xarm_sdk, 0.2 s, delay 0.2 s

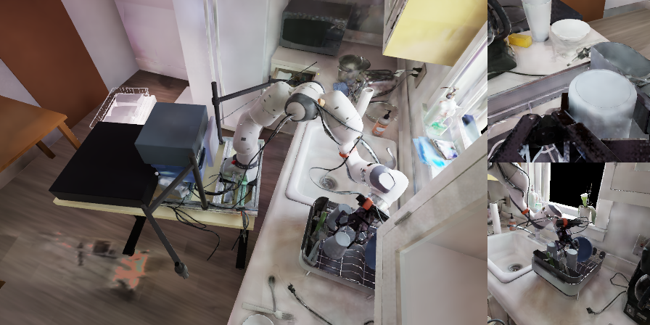R 422 -425 173, -61 -67 -42, -74 67 0, 63. Camera 93 -809 1097, -8 61 -79, 99 13 0
arm.set_servo_cartesian([422.2, -425.4, 173.2, 179.6, -65.1, -131.8])
arm.set_gripper_position(616)

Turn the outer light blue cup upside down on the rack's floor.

arm.set_servo_cartesian([421.9, -422.3, 156.4, 182.3, -63.5, -135.6])
arm.set_gripper_position(221)
